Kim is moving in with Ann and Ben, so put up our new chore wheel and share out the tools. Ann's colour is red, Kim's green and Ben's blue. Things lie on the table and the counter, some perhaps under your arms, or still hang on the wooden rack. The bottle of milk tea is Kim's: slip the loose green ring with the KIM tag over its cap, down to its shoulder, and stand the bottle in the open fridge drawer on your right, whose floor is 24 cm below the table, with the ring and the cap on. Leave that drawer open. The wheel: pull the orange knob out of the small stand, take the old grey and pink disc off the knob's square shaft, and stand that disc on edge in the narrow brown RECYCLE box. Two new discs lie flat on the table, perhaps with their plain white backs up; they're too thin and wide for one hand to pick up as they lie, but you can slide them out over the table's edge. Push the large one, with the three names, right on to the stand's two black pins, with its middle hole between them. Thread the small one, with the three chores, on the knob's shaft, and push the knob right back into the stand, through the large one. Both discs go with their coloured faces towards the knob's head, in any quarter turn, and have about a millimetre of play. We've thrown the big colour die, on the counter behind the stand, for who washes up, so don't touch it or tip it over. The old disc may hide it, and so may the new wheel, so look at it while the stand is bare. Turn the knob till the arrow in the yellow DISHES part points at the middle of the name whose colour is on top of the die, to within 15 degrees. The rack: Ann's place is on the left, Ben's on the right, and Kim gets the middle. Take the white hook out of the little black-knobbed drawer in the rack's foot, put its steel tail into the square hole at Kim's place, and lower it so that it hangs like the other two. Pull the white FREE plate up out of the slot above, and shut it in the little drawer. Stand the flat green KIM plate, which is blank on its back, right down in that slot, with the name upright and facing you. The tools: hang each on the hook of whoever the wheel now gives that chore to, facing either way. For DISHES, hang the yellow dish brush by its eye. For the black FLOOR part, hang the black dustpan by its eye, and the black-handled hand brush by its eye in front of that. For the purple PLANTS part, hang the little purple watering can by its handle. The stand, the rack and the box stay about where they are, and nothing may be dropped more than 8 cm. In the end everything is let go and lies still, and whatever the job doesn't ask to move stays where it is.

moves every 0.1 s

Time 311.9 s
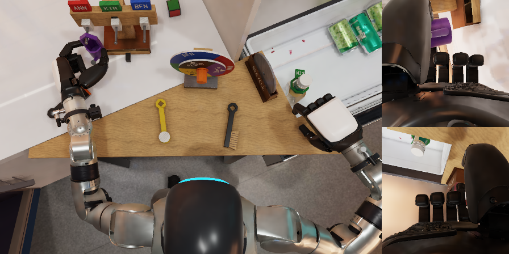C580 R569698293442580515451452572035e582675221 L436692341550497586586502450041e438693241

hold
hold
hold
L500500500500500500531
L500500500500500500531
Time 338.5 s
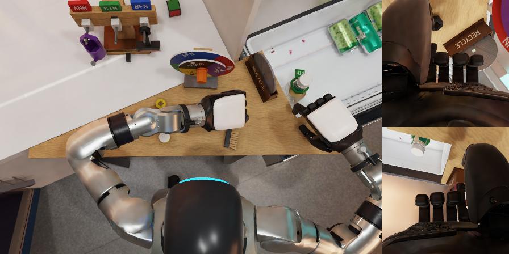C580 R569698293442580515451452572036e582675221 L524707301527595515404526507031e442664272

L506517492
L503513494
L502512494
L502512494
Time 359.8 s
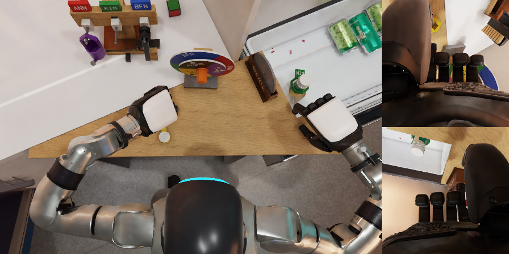C580 R569698293442580515451452572036e582675221 L475705303503596526406511469032e425668240

L498502500
L498502500
L498502500
L498502500
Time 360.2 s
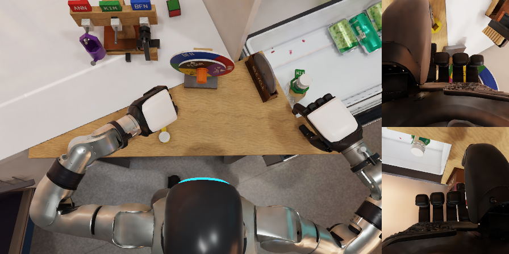C580 R569698293442580515451452572036e582675221 L474705303503597525406511468032e425668240

hold
hold
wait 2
L502507499
L505513497501500499500
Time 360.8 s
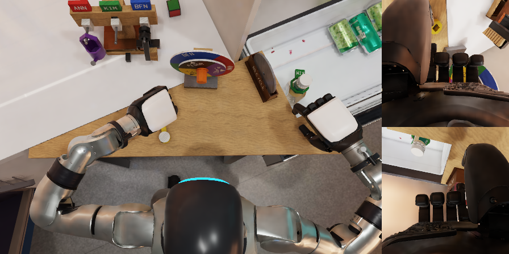C580 R569698293442580515451452572036e582675221 L474707303503597524406511468032e425668240

L506517497
L505516497
L504509500
L503509499
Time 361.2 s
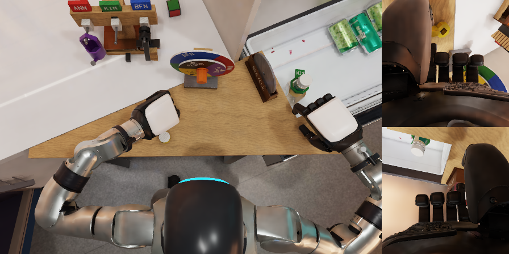C580 R569698293442580515451452572036e582675221 L476712302503597525406512467032e425672238

L503509499
L504509499
L503508498
L503508498501501500491
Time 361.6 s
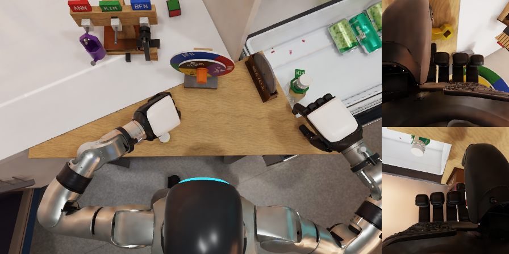C580 R569698293442580515451452572036e582675221 L476715302503597525406512467032e426674238

L502507499501501500491
L502506500501501500485
L502508499500500500487
L502506498500500500495
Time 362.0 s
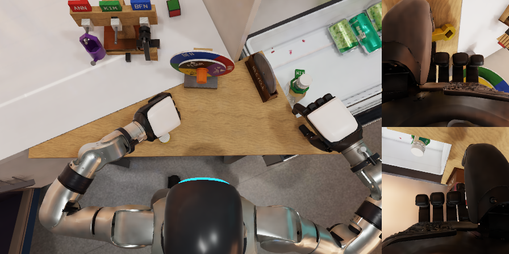C580 R569698293442580515451452572036e582675221 L476716302503596526406512467017e426675237

L502504498
L502504497
L502504497
L502504497
L502504497
L502504497
L502504497
L502504497
L502504497
L502504497
L502504497
L502504497
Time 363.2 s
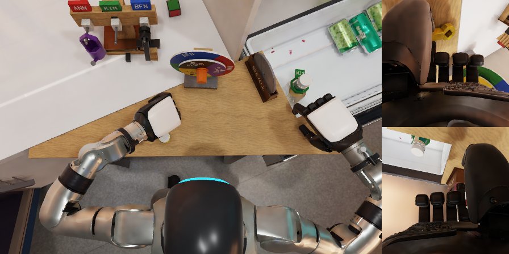C580 R569698293442580515451452572036e582675221 L476716302503596527406512467017e426675237

L502504497499501500485
L502504497499501500485
L501504497499501500489
L501504497499501500489
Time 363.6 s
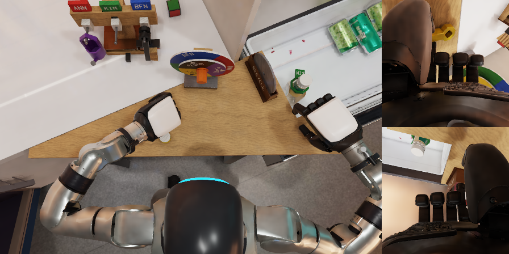C580 R569698293442580515451452572036e582675221 L477716302504596527406513468015e426675237

L501503497499501500489
L500503497
L500503497
L500503497
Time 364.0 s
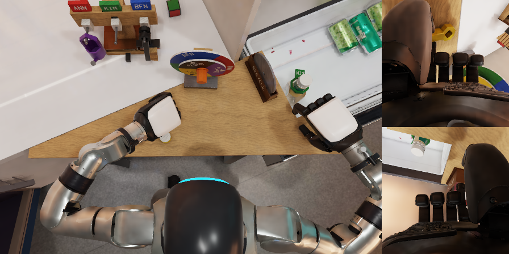C580 R569698293442580515451452572036e582675221 L477716302504596527406514468015e426675237

L500503497
L500503497
L500503497
L500503497
L500503497
L500503497
L500503497
L500503497
L500503497
L500503497
L499489497
L499474498500500501490
L495468511507498501490
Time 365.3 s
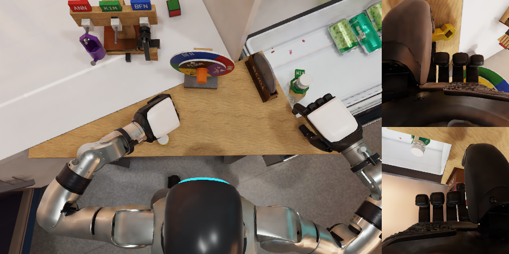C580 R569698293442580515451452572036e582675221 L475714301501597525406510468015e426673237

L495464529516496500490
L494471532517495500490
L491474536520496501490
L490474538524497501490
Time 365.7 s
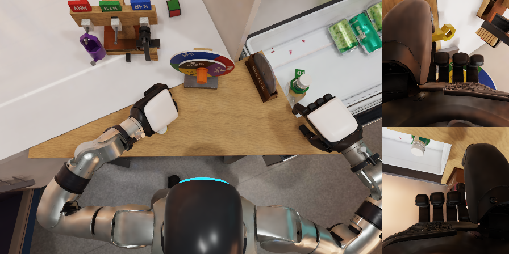C580 R569698293442580515451452572036e582675221 L474707309500592540407514467014e426674238

L489474540528498501490
L488476537528498502490
L489477532529499502490
L490477528529499503490
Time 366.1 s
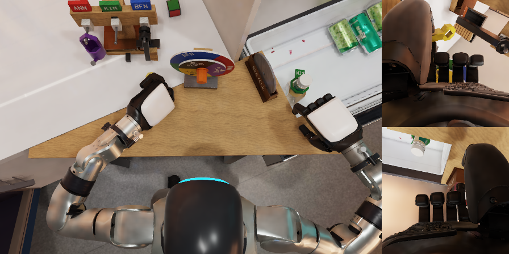C580 R569698293442580515451452572036e582675221 L471704318499578563407522472014e428681235

L491476523529500503490
L492475519530500503490
L493477514529501503490
L493477511529501503490
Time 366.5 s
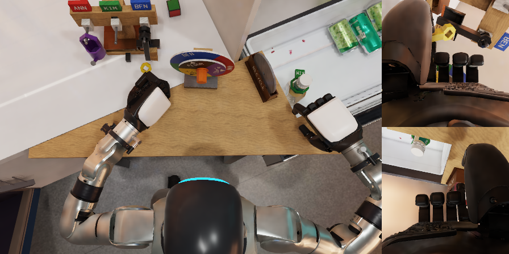C580 R569698293442580515451452572036e582675221 L468700324497557582406527478014e432686230

L492476509529502504490e490483504
L493475507529502503490
L491475506529502502490
L489474504529502499490
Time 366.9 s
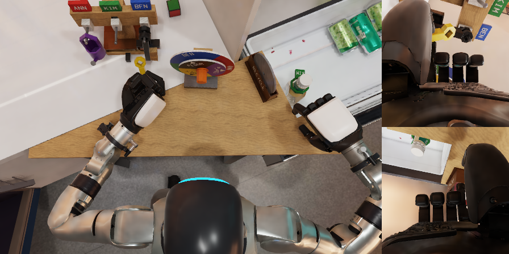C580 R569698293442580515451452572036e582675221 L465695326497530595404527488014e429682234

L482475504528503500490
L477474505527503500490
L478474507521503499490
L479476508515502499490e504502516
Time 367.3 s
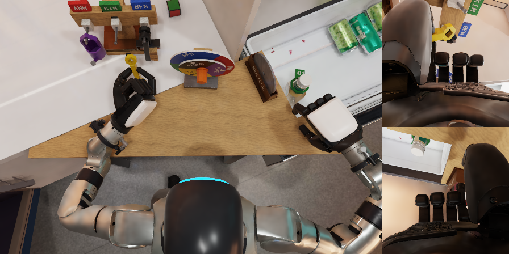C580 R569698293442580515451452572036e582675221 L460691328502507600404528500014e432686238

L482477507512501498490e501497515
L486481505510500498490
L488486504508500498490
L490484504507500499490
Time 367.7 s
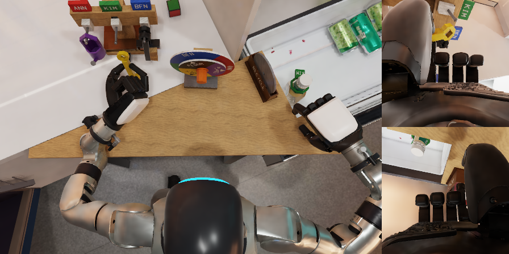C580 R569698293442580515451452572036e582675221 L456689329504500600405529504014e432686242

L489483505507500498490
L489481505508500498490
L490482505507500498490
L493484503506500499490
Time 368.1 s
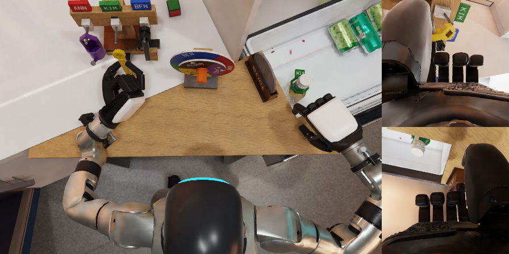C580 R569698293442580515451452572036e582675221 L454687330505496600405530506014e433687243

L495486502505499499490
L496486502505499499490
L497485503505499499490
L497485502505499499490
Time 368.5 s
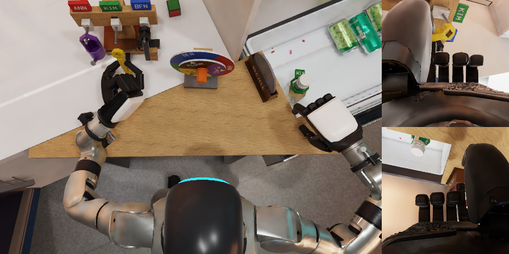C580 R569698293442580515451452572036e582675221 L453686330505494600405531507014e434687244

L497488502504499500490
L498493501
L499495500
L499498500
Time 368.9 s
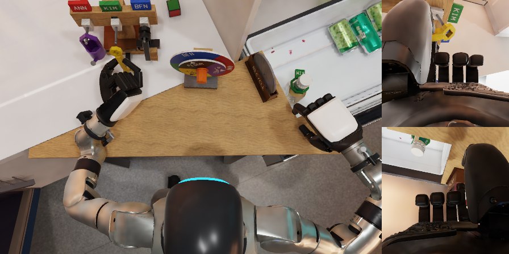C580 R569698293442580515451452572036e582675221 L453684331505492600405531507014e434687244

hold
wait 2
L499499505498499502490
L499497510496499504490
L501499508496500504490
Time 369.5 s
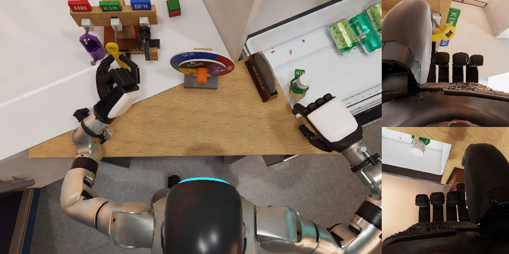C580 R569698293442580515451452572036e582675221 L451682333502493600404528504014e433685245

L505504503497501503490
L504505505
L503504509
L502505511
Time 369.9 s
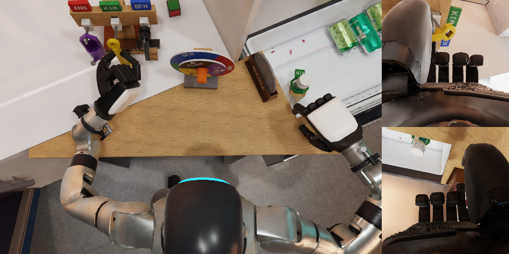C580 R569698293442580515451452572036e582675221 L452681335503492600404527505014e433685246

L502508510
L500507510
L499507510
L499507510
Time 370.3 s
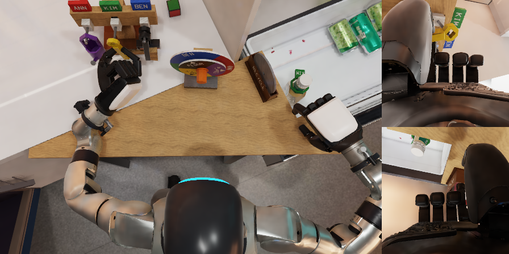C580 R569698293442580515451452572036e582675221 L452682338504494600404527505013e434686249

L500505509
L501504506
L500504503
L501503501
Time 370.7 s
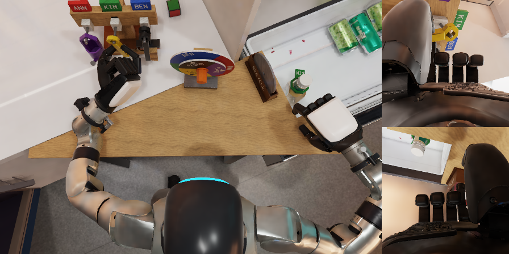C580 R569698293442580515451452572036e582675221 L452682339503494600404526505013e435686251

L501503501
L501502501
L501502501
L502502501
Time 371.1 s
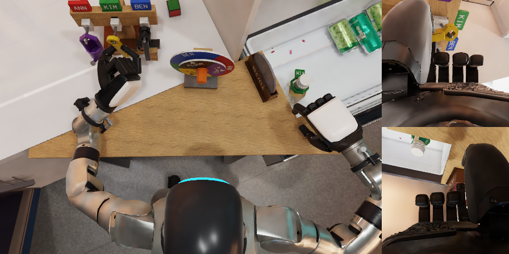C580 R569698293442580515451452572036e582675221 L452683339503495600404526505013e435686251

L501501501
hold
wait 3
L501501503
L502502505
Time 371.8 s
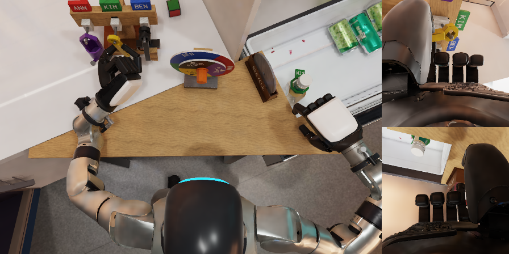C580 R569698293442580515451452572036e582675221 L452683340503495600404527505013e436686251

L502503506
L501503503
L501502501
hold
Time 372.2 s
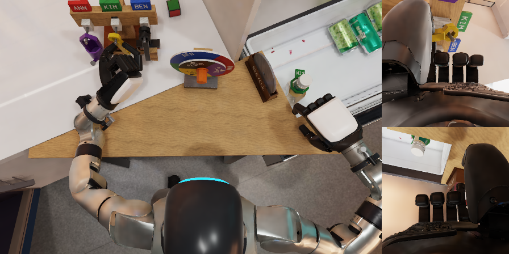C580 R569698293442580515451452572036e582675221 L452684341503495600404527504013e437687253

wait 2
L501500500500501500530
L501501500500501500530
L501500500500500500519
L499500500500500500506
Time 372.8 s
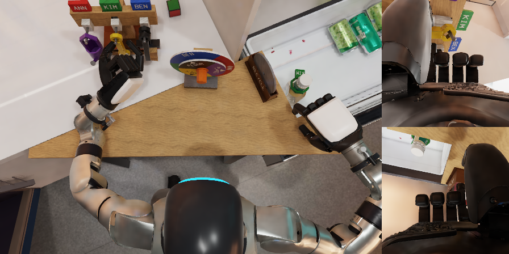C580 R569698293442580515451452572036e582675221 L453684341504495600404527505031e437687253

hold
hold
hold
hold
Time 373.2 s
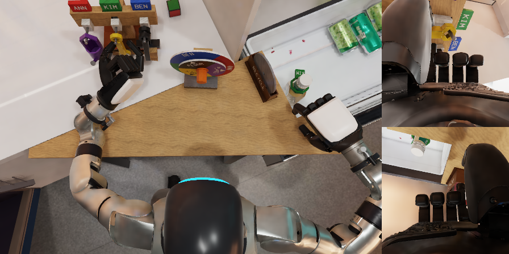C580 R569698293442580515451452572036e582675221 L453684341504495600404527505031e437687252

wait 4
L498500491
L497500482
L497498475
L499495475
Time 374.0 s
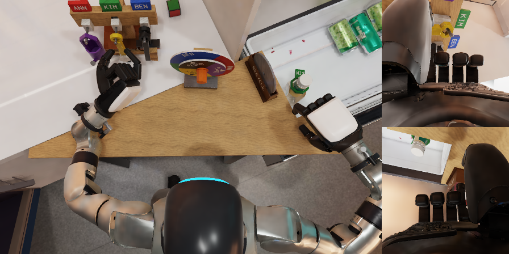C580 R569698293442580515451452572036e582675221 L451685335504497600404526505031e434685247

L499492474
L499491474
L499490477
L500490481
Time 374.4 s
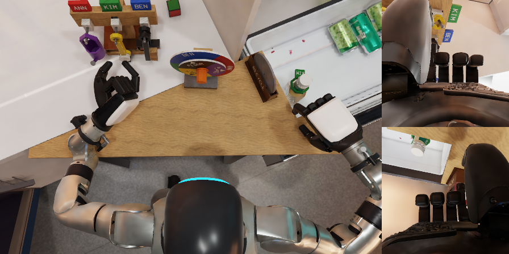C580 R569698293442580515451452572036e582675221 L451683327504496600404526505031e430683240

L499492485
L499493488
L499495490
L498496490
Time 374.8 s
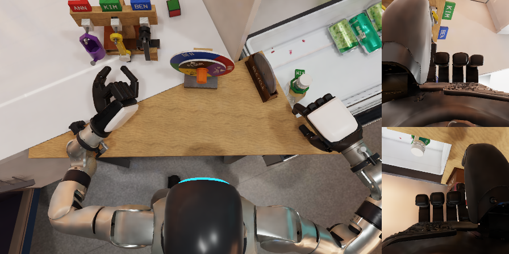C580 R569698293442580515451452572036e582675221 L451681323504495600404527506031e428680237

L498497490
L498497490
L499497492
L499498495
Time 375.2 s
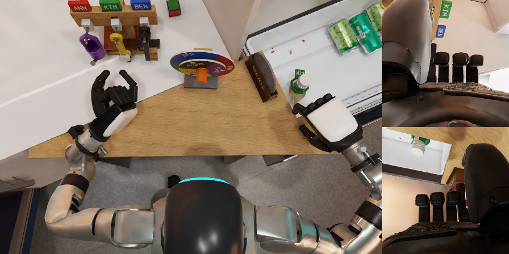C580 R569698293442580515451452572036e582675221 L450680320504495600404527506031e428679235

L499499497
L499501498
L499501498
L499501498
L499501498
